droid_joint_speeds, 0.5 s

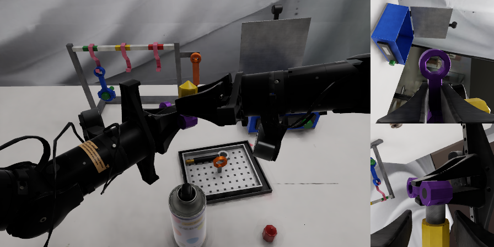R joints 19 89 -54 93 54 83, 308 -6 254, 24 94 -25, -89 32 34, 42. L joints -42 90 -31 4 -47 -103, 313 19 222, 73 -68 -13, 22 5 97, 13. Camera 16 -12 480, 73 4 -68, 1 -100 -5

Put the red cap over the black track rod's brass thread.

[-0.27, -0.12, 0.11, -0.32, 0.24, 0.02, 0.58, 0.01, 0.00, -0.01, 0.01, 0.02, 0.01, 1.00]
